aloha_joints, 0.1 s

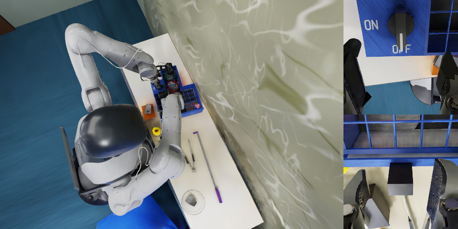R joints 47 -104 -38 -82 43 -15 55, 338 110 153, 0 8 -100, 100 -7 -1, 54. L joints 88 49 -86 -130 -53 17 -37, 324 314 181, 21 -2 -98, -7 -100 0, 61. Camera 227 -186 1360, 9 23 -97, 94 -33 1
[1.535, 0.859, -1.499, -2.269, -0.921, 0.300, -0.644, 0.50, 0.827, -1.821, -0.658, -1.436, 0.751, -0.262, 0.967, 0.45]

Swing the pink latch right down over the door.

[1.535, 0.859, -1.499, -2.269, -0.921, 0.300, -0.644, 0.49, 0.823, -1.686, -0.634, -1.461, 0.684, -0.288, 0.955, 0.45]
